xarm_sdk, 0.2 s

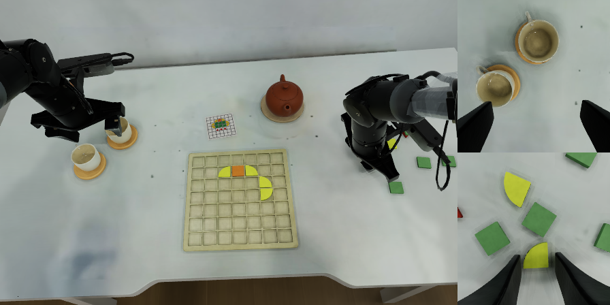R 372 -265 14, 8 -26 -96, -94 -33 1, 34. L 411 288 120, 17 -2 -98, 6 -100 3, 83. Camera 20 -2 630, 54 4 -84, -3 -100 -7
right.set_servo_cartesian([372.3, -264.8, 13.7, 179.3, -15.7, -70.6])
right.set_gripper_position(290)
left.set_servo_cartesian([410.7, 288.1, 119.9, 178.3, -9.8, 3.7])
left.set_gripper_position(709)

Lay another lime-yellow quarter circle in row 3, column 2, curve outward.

right.set_servo_cartesian([374.6, -262.9, 13.4, 180.2, -15.5, -70.6])
right.set_gripper_position(300)
left.set_servo_cartesian([410.7, 288.0, 119.8, 178.2, -9.8, 3.8])
left.set_gripper_position(713)
